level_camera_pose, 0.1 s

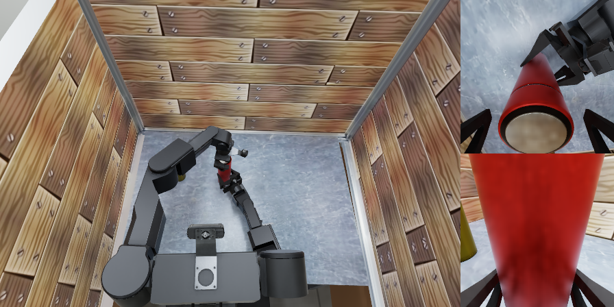R -14 1223 629, -50 1 86, 86 0 50, 66. L -13 1098 627, 1 100 -1, -17 -1 -98, 100. Camera 1311, 1 86 52, 100 -1 0
R496806407450501586586500550066 L497775407501600499483499402100

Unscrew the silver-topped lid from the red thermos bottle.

R496806407450501586586500550024 L497775407500600499482499402096
